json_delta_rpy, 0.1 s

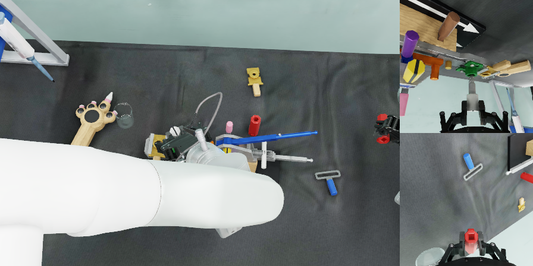R 576 -268 125, 32 33 -89, 25 88 42, 19. L 536 117 146, 62 38 -69, -53 85 -1, 18. Camera 141 45 955, 45 4 -89, 8 -100 0

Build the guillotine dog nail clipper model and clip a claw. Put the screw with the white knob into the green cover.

{"right": {"grip": 0.09}, "left": {"position": {"x": -0.6, "y": 0.2, "z": -1.0}, "rotation": {"roll": 0.0, "pitch": 0.1, "yaw": 0.0}, "grip": 0.21}}
